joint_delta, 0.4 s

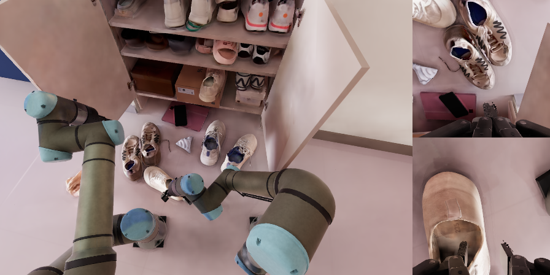R joints 139 -86 142 -175 -82 0, 174 192 82, 20 46 -87, -80 59 13, 41. L joints -259 -118 116 -113 -104 26, 368 414 364, 45 -14 -88, 30 95 0, 0. Camera -139 7 1063, 53 0 -85, 1 -100 0

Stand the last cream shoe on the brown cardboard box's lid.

R500531507461500500499 L500500500500500500499
